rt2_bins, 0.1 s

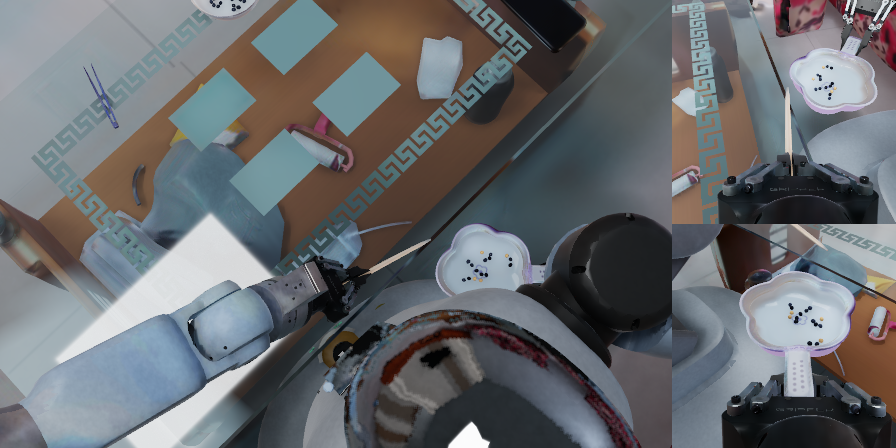R -6 -307 -17, 50 50 -71, 70 -71 -1, 28. L 185 -107 39, -19 -62 -76, -96 28 1, 4. Camera 110 30 1219, 13 -13 -98, -70 -71 0

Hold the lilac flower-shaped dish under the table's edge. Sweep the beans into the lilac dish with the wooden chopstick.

0 128 128 137 128 128 128 255 132 135 129 127 127 129 255
